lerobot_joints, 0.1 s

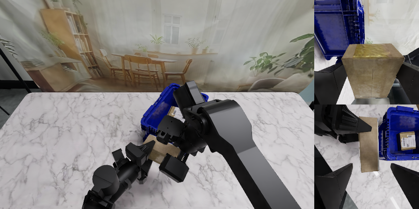R joints 22 100 109 -80 -5 -39, 342 -67 247, 27 21 -94, 86 -48 14, 76. L joints -22 95 29 64 17 -89, 379 11 174, 77 -63 -3, 2 -2 100, 70. Camera 87 -10 707, 69 1 -73, 2 -100 0
{"right_j1.pos": 22.5, "right_j2.pos": 99.7, "right_j3.pos": 109.1, "right_j4.pos": -80.1, "right_j5.pos": -5.2, "right_j6.pos": -39.1, "right_grip.pos": 88, "left_j1.pos": -22.3, "left_j2.pos": 94.7, "left_j3.pos": 29.4, "left_j4.pos": 63.6, "left_j5.pos": 16.9, "left_j6.pos": -89.0, "left_grip.pos": 81}

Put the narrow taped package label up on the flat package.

{"right_j1.pos": 23.1, "right_j2.pos": 100.9, "right_j3.pos": 110.9, "right_j4.pos": -81.0, "right_j5.pos": -5.2, "right_j6.pos": -38.9, "right_grip.pos": 89, "left_j1.pos": -21.8, "left_j2.pos": 95.8, "left_j3.pos": 29.4, "left_j4.pos": 66.0, "left_j5.pos": 17.3, "left_j6.pos": -87.8, "left_grip.pos": 68}
